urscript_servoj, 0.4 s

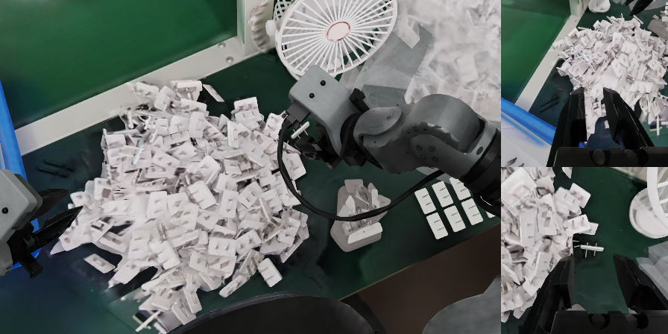R joints -30 -56 25 -16 74 61 -15, 279 -153 53, 44 27 -86, 49 -87 -2, 44. L joints -17 64 -2 -12 -28 32 -59, 277 154 123, 33 -72 -62, -91 -43 1, 21. Camera 96 1 737, 24 -9 -97, -35 -94 0
servoj([-0.5224, -0.9810, 0.4423, -0.2848, 1.2864, 1.0645, -0.2555]) # right
rq_move(116) # right
servoj([-0.2910, 1.1122, -0.0379, -0.2090, -0.4877, 0.5591, -1.0356]) # left
rq_move(188) # left

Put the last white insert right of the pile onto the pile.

servoj([-0.5275, -0.9203, 0.4795, -0.2277, 1.2380, 1.0358, -0.2657]) # right
rq_move(115) # right
rq_move(191) # left
